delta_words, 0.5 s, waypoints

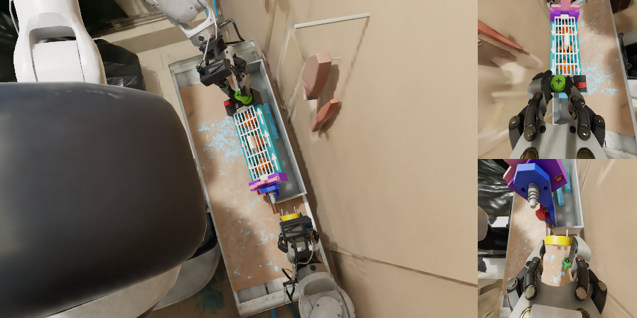R 134 927 16, -21 57 79, 97 1 24, 48. L 3 832 320, 49 51 -71, -85 47 -25, 23. Camera 1056, 0 98 19, 100 0 0

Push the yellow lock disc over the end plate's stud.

R left 26 up 33 away 2 tipaway 2 ccw 4 close 42 L right 0 tipaway 0 close 23
